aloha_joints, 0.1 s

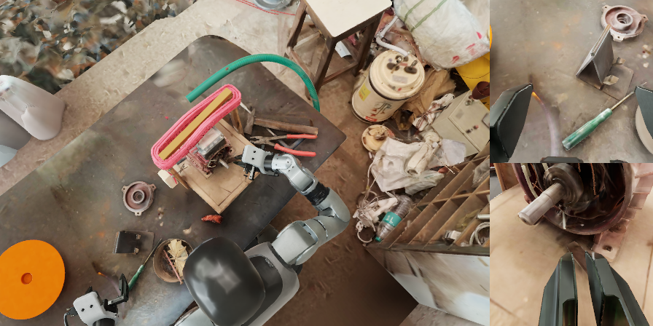R joints -1 -44 -19 -29 31 41 40, 275 -193 83, 70 51 -49, 59 -81 1, 8. L joints -6 48 53 -42 2 86 -82, 223 288 141, 76 -28 -59, -32 -95 3, 82. Camera 66 -58 1008, 20 -15 -97, -64 -77 -1
[-0.101, 0.843, 0.930, -0.729, 0.030, 1.498, -1.428, 1.00, -0.017, -0.769, -0.329, -0.514, 0.547, 0.715, 0.699, 0.10]

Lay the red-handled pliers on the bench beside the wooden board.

[-0.101, 0.843, 0.930, -0.729, 0.030, 1.498, -1.428, 1.00, 0.050, -0.787, -0.411, -0.537, 0.582, 0.708, 0.754, 0.11]
